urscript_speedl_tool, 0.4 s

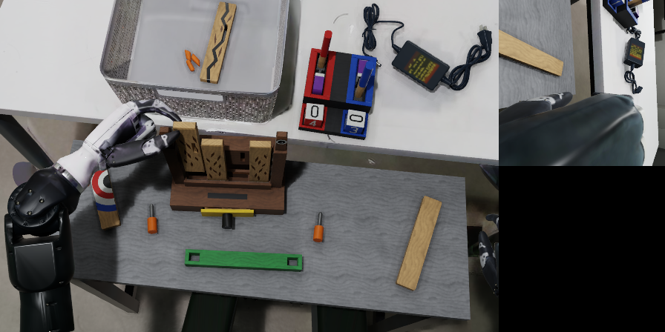R 368 833 218, -32 55 77, 12 -78 61, 23, tips -29 87 167, -31 134 176, -32 98 117, -51 101 113, -69 103 108. L -99 710 331, 100 -1 -3, 3 1 100, 11, tips -12 103 167, -14 136 176, 0 104 118, 20 108 119, 38 109 119. Camera 875, 0 93 36, 100 0 0

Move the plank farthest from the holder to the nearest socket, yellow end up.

speedl(in_tool([0.000, 0.000, 0.000, 0.00, 0.00, 0.00]), a=5) # right
rq_move(179) # right
set_thumb([0.000, 0.000, 0.000]) # right
set_index([0.000, 0.000, 0.000]) # right
set_middle([0.000, 0.000, 0.000]) # right
set_ring([0.000, 0.000, 0.000]) # right
set_little([0.000, 0.000, 0.000]) # right
speedl(in_tool([-0.016, -0.105, 0.014, 0.02, 0.04, 0.09]), a=5) # left
rq_move(255) # left
set_thumb([0.000, 0.000, 0.000]) # left
set_index([0.000, 0.000, 0.000]) # left
set_middle([0.000, 0.000, 0.000]) # left
set_ring([0.000, 0.000, 0.000]) # left
set_little([0.000, 0.000, 0.000]) # left
